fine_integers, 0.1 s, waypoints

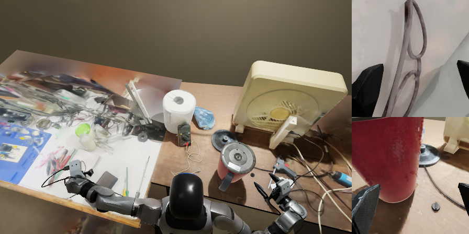R 159 -346 149, 82 50 -27, 50 -86 -6, 82. L 176 529 24, 56 22 -80, 38 -92 1, 74. Camera -141 33 1043, 57 3 -82, 6 -100 0
15938,-34576,14901,-21879,-5342,-16289,8220,17597,52888,2434,-28215,-5667,-9500,7425

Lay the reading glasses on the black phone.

15940,-34550,14933,-21859,-5355,-16295,8220,17245,53446,3204,-28037,-5719,-9604,5069
